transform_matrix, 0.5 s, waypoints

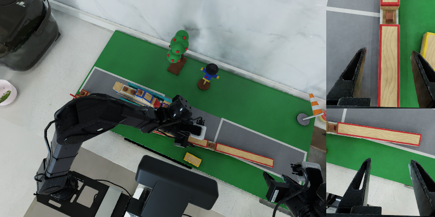R 251 -304 203, 51 11 -85, 21 -98 0, 49. L 299 -65 85, 5 -74 -68, -100 -7 0, 53. Camera 179 19 740, 27 10 -96, 35 -94 0
right matrix: 0.832 0.208 0.514 0.251 0.176 -0.978 0.110 -0.304 0.526 -0.001 -0.851 0.203; gripper: 0.049
left matrix: 0.044 -0.998 0.055 0.299 -0.674 -0.070 -0.735 -0.065 0.737 -0.005 -0.675 0.085; gripper: 0.053

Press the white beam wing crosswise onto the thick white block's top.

right matrix: 0.833 0.210 0.512 0.251 0.176 -0.978 0.114 -0.305 0.524 -0.005 -0.852 0.203
left matrix: 0.043 -0.998 0.047 0.295 -0.674 -0.064 -0.736 -0.070 0.738 0.000 -0.675 0.079; gripper: 0.054
